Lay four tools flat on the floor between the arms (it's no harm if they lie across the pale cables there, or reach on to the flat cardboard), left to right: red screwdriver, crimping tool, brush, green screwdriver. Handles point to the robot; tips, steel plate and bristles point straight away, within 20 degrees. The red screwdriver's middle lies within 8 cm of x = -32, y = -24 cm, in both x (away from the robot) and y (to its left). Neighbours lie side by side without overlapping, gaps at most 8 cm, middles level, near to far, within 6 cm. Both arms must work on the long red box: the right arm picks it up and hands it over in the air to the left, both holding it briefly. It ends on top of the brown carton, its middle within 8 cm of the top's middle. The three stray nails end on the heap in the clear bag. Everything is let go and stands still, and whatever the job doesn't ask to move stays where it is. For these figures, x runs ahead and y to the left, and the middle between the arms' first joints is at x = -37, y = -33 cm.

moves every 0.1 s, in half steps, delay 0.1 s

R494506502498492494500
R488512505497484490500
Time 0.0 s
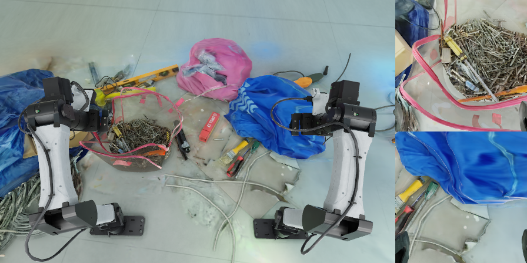C558 R585661352500590543600502496098 L409664358503586550600498497098

R471528511493464474491
R457540518492446462491
R447552521489428449486
R445556521487418441490
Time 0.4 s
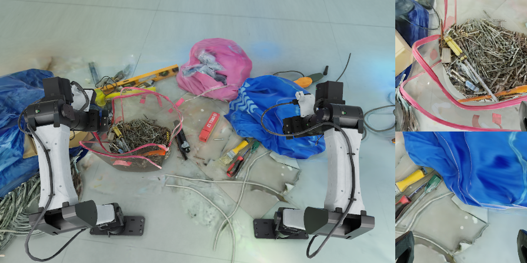C558 R579667353501592539598492517087 L409664358503586550600498497098

R443560523485412437487
R445564525481408435491
R447566527481408435487
R447566527481406437490
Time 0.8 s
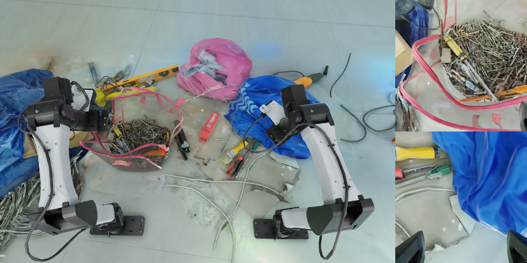C558 R566678356510594533573471562070 L409664358503586550600498497098

R445566527479404439486
R443568527477404441490
R440572529475402443486
R439574527473400443490
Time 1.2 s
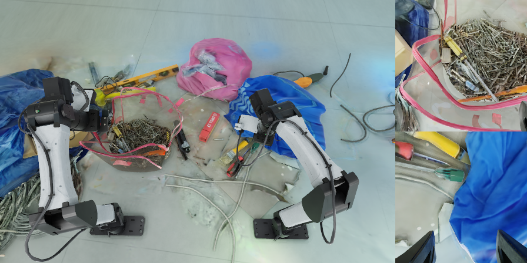C558 R555690360520594529524467591051 L409664358503586550600498497098

R439576527471400444492
R438580529471398446500
R444580531470404452500
R448580531472410456500
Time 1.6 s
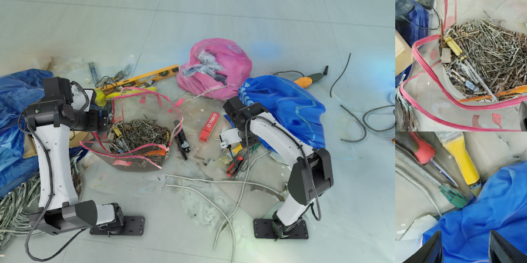C558 R544705363530592525468485594041 L409664358503586550600498497098

R470570530482434469500
R490560532491456482500
R507540522497476490500
R513536511497488490500
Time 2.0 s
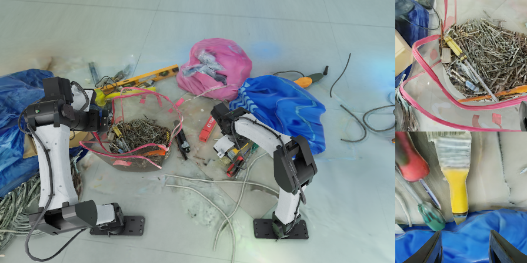C558 R539717367533591527439499579041 L409664358503586550600498497098

R512522507498494492500
R512514505498498494500
R510508505
R508506504
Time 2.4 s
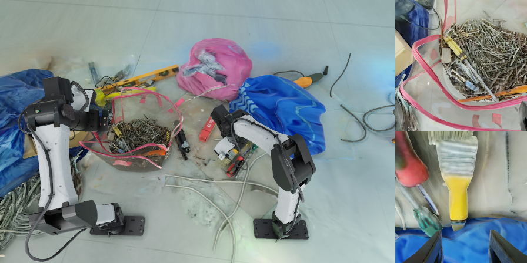C558 R539720367534590527436501577041 L409664358503586550600498497098

R508506504
R508506504
R506506504
R504504504
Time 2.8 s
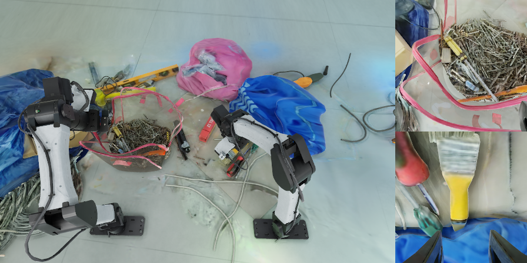C558 R540720367534590526436502577041 L409664358503586550600498497098

hold
hold
hold
hold
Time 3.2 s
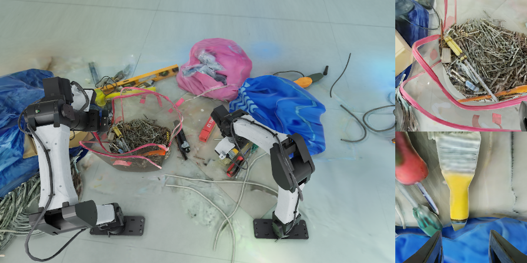C558 R540721368535590527436502577041 L409664358503586550600498497098

R506512502
R512526505
R522546509
R527560513
R525560511
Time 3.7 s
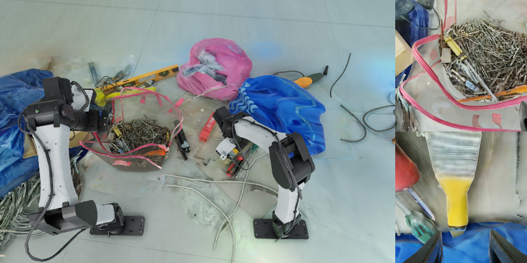C558 R542726370535590528436501577041 L409664358503586550600498497098

R522552507
R512536505
R506524506
R502512504
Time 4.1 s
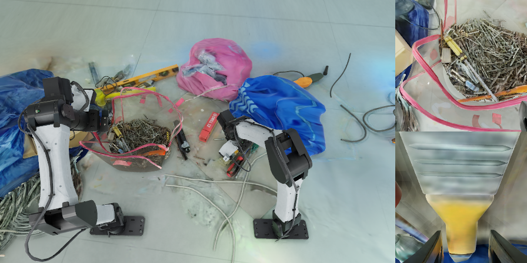C558 R546734372536590527436502577041 L409664358503586550600498497098

R500506502
hold
hold
R496502498
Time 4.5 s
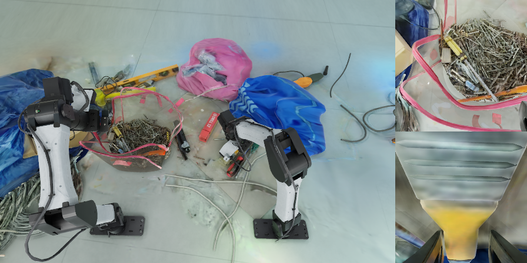C558 R547735372536590527436503577041 L409664358503586550600498497098

R496502498
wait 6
R498500498500502502460
R498500500500502502460
R498500500500502500476
R500500500500502500476
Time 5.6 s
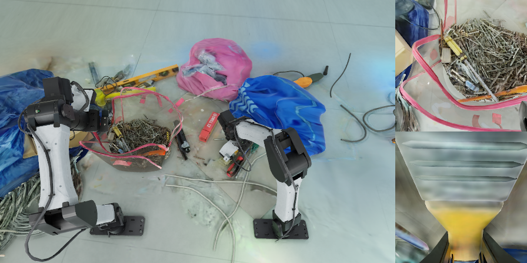C558 R547735372536590527436503577025 L409664358503586550600498497098

R500500500500502500476
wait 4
R494488494
R489476485
R483460481502504502490
R473442477504506502490
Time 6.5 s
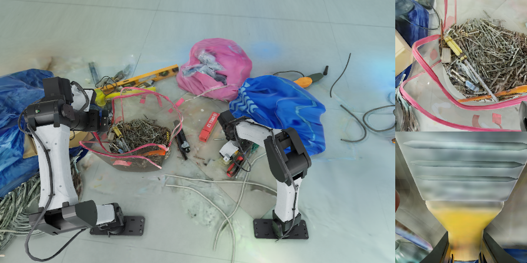C558 R547735370537590523438505578024 L409664358503586550600498497098

R455420484508530506490
R438398495513554511490
R423402478521580513490
R417430446519600513490
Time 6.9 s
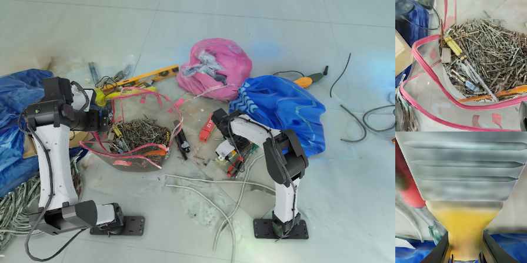C558 R542725365542590514451509587024 L409664358503586550600498497098

R415464399515612511490
R410478375517620511490
R411486355516622509490
R414492343516624509490
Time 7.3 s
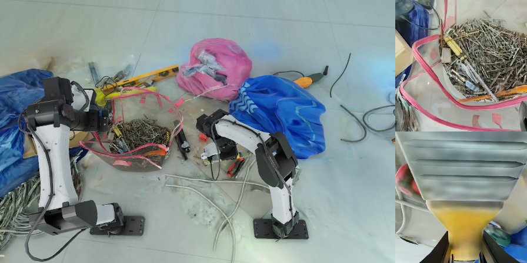C558 R530719348545589495499506600024 L409664358503586550600498497098

R421496334512626507490
R427494322508628504490
R425486322508630504490
R423486324508630504490
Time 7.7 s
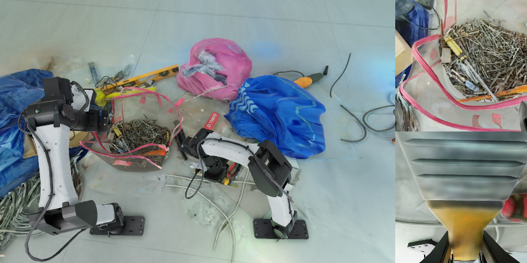C558 R518723323539589475554501584024 L409664358503586550600498497098

R421496326504628504490
R427502324498628502490
R436510336494616500490
R448516351490606497490
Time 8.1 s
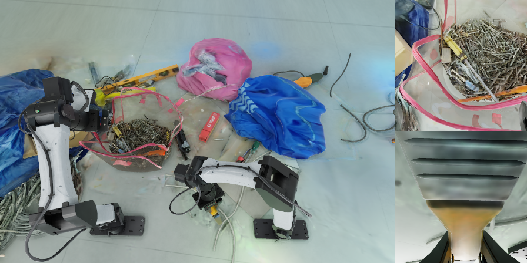C558 R507727298518591462591499541024 L409664358503586550600498497098

R467522398490578497490
R487526439490554495490
R495518474494532498490
R497512486498516500490
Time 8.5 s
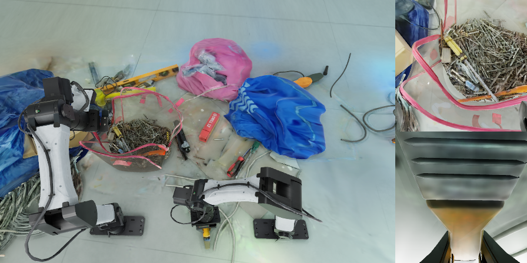C558 R502734283504590456600497504024 L409664358503586550600498497098

R499504488
R503500488
R505498490
R500498492
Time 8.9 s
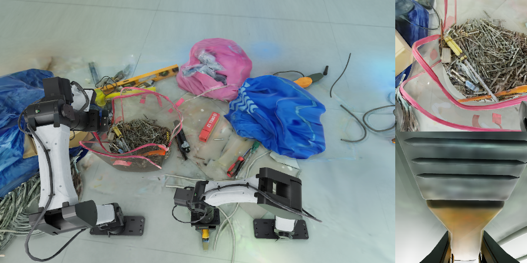C558 R502736282502589455600496498024 L409664358503586550600498497098

R500498492500496504490
R500496492500496504490
R500496492500496504490
R500496494
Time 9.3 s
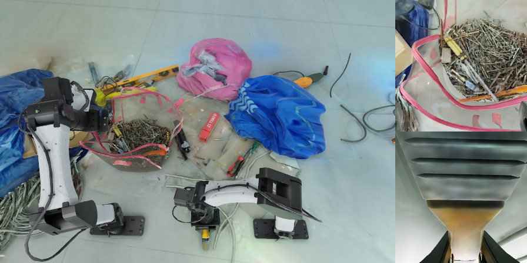C558 R502736282502589455600496498024 L409664358503586550600498497098

R500496494
R500494496
R500494498
R498494500
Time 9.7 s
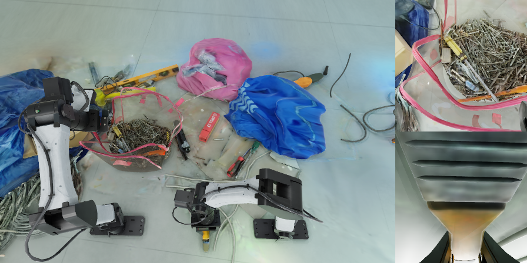C558 R502736281502589455600497499024 L409664358503586550600498497098

R498494502
R498496502
R498496504
R498496504
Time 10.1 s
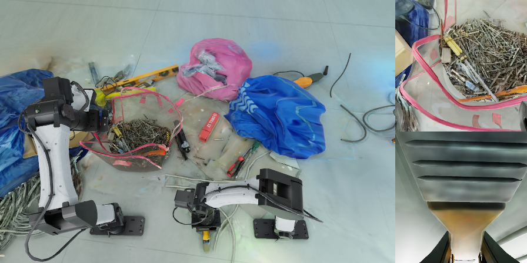C558 R503736281502589455600497499024 L409664358503586550600498497098

R496496504
R496498504
R498498504
R498498504
R496498504
R496500504
R496500504
R498500504
hold
R498500502500500500520
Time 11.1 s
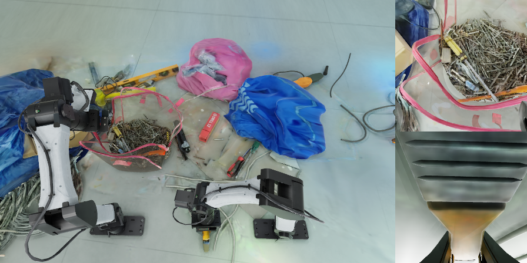C558 R502736281502589455600498500024 L409664358503586550600498497098

R498500502500500500520
R496500502500500500516
hold
hold
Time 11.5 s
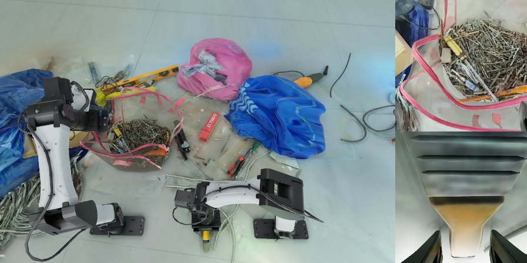C558 R502736281502589455600498500043 L409664358503586550600498497098

hold
R500486500
R500472500
R506450506502500498500
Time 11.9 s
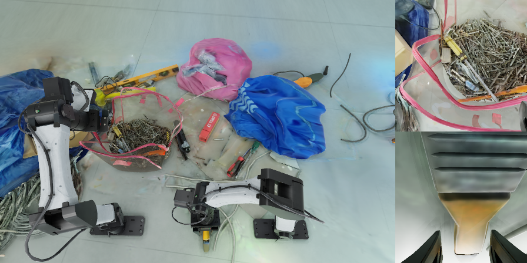C558 R502735281502589455600498500043 L409664358503586550600498497098

R507434514506502500500
R525434551518508497500
R545444588529516489500
R572458626543522482508
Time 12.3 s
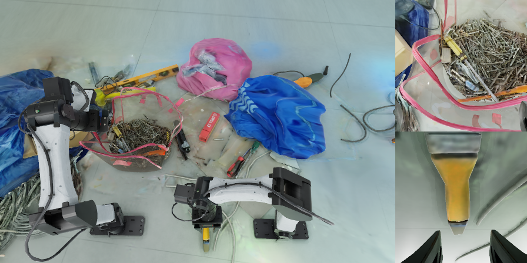C558 R505724284503590457600495497043 L409664358503586550600498497098

R583466645551524479508
R592470655557524479508
R598472661561524477505
R604474662561524477507
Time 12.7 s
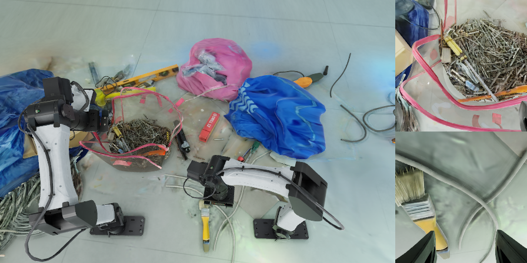C558 R519717309507598481597488477054 L409664358503586550600498497098

R610476660561526475505
R614478658559526473507
R616482656559524473505
R618488652559524475500
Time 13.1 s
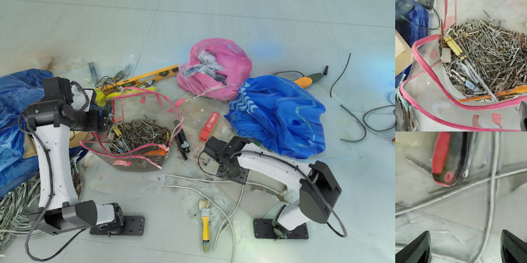C558 R533713335513599509590492456063 L409664358503586550600498497098

R625492645555524473500
R620506624546522472500
R611520608537518474500
R587540567519510477500
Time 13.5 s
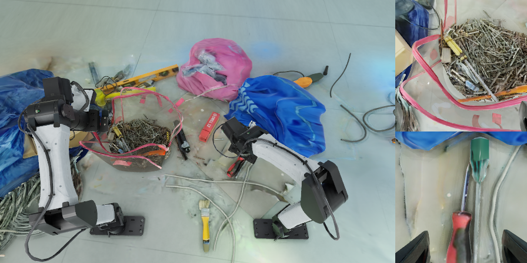C558 R546711357519592535582504444063 L409664358503586550600498497098

R566558534501504478500
R546564508491498482500
R534558500489498485500
R526542493491500487500
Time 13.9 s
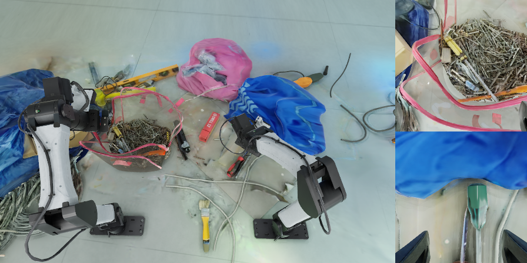C558 R554716366524588541581505442063 L409664358503586550600498497098

R520532491493500490500
R517530487493502490500
R517528487492502492500
R517528487492502492500
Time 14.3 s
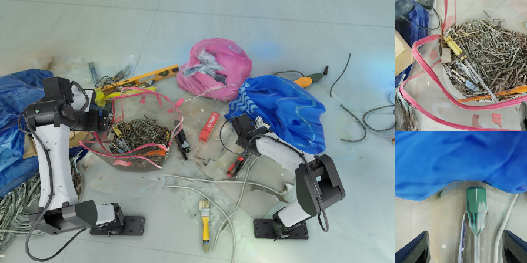C558 R555717367524588541582504443063 L409664358503586550600498497098

R517528487492502492500
R515522491494502492500
R510510495
R506504498
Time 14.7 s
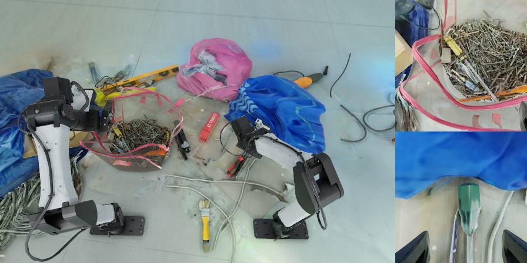C558 R556720365527588538582500442063 L409664358503586550600498497098

hold
hold
hold
hold
